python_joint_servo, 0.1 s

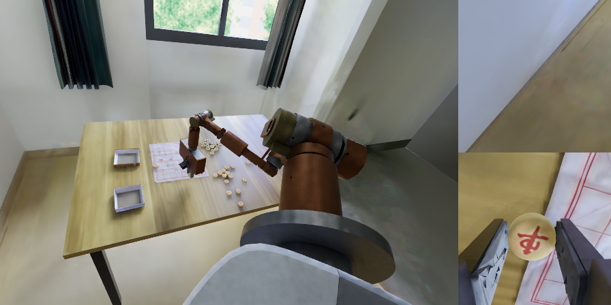R joints 114 -50 -75 -75 44 101 -69, 536 -671 47, 0 0 -100, 90 -44 0, 23. L joints 73 98 -94 -82 10 45 -17, 611 471 -73, 65 2 -76, 2 -100 -1, 84. Base. Head -62 45. Camera 140 -46 778, 27 -74 -61, -87 -46 17
right.servo_j([1.990, -0.870, -1.303, -1.316, 0.766, 1.760, -1.201])
right.gripper.move(0.023)
left.servo_j([1.279, 1.704, -1.641, -1.424, 0.170, 0.791, -0.300])
left.gripper.move(0.084)
base.move(0.000, 0.000, 0.000)
head.move(-1.076, 0.785)

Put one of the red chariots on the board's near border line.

right.servo_j([2.134, -0.926, -1.353, -1.251, 0.679, 1.791, -1.069])
right.gripper.move(0.011)
left.gripper.move(0.083)
head.move(-1.074, 0.785)
